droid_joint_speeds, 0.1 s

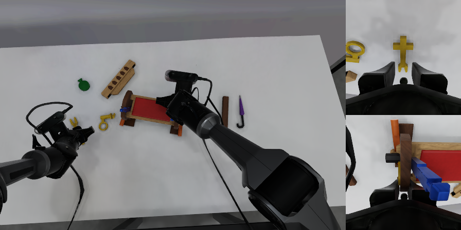R joints 33 137 -102 -20 46 61, 439 -13 95, 38 -3 -92, 18 98 4, 14. L joints -6 116 -38 -55 -22 26, 359 339 49, 48 24 -85, -45 89 -1, 28. Camera 177 18 774, 31 -1 -95, -3 -100 0

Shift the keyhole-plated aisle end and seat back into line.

[0.01, -0.04, 0.08, -0.05, 0.00, 0.08, 1.00, 0.00, 0.00, 0.00, 0.00, 0.00, 0.00, 0.71]
